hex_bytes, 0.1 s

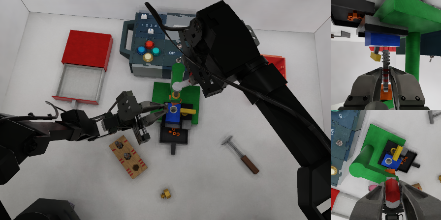R 74 506 236, 0 100 0, 34 0 -94, 18. L 4 667 206, 89 29 36, -38 1 93, 10. Camera 774, 1 96 29, 100 -1 0

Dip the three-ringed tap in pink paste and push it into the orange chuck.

8067F47F680080A81DFFF7F1800831800800800FFF
